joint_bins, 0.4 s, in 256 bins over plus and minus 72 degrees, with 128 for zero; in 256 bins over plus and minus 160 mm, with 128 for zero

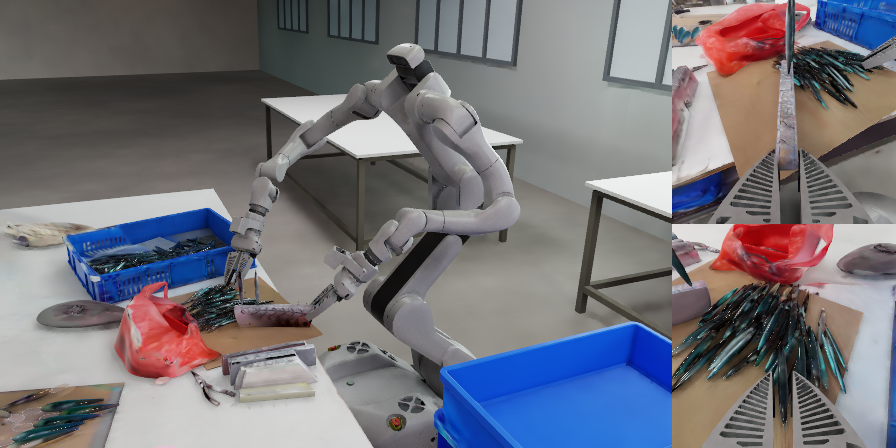R joints -22 -59 -56 -107 60 -37 -5, 559 -129 37, 51 39 -76, 62 -79 0, 22. L joints 87 19 -1 -136 -3 51 -18, 411 173 42, 65 -29 -70, -41 -91 0, 26. Base. Camera 1011 1639 895, -40 -85 -34, -91 42 0

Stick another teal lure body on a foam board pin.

128 128 128 128 127 129 129 48 128 128 128 128 128 128 128 41 128 128 128
